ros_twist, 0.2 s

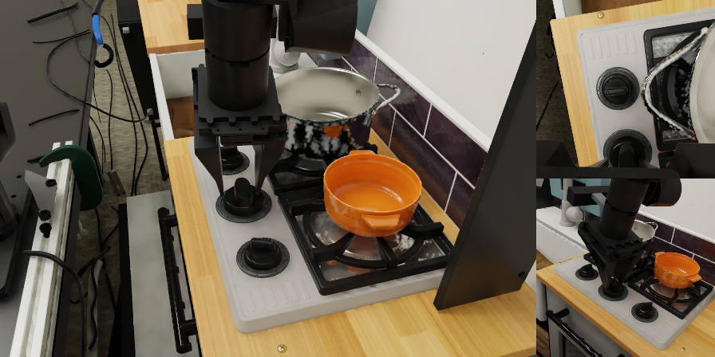R 275 -65 42, 0 25 -97, 99 -13 -3, 34. Camera 210 -445 343, 19 77 -61, 97 -24 0

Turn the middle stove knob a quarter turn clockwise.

twist: {linear: {x: 0.000, y: -0.002, z: 0.000}, angular: {x: 0.00, y: 0.00, z: 0.00}}
gripper: {position: 0.034}
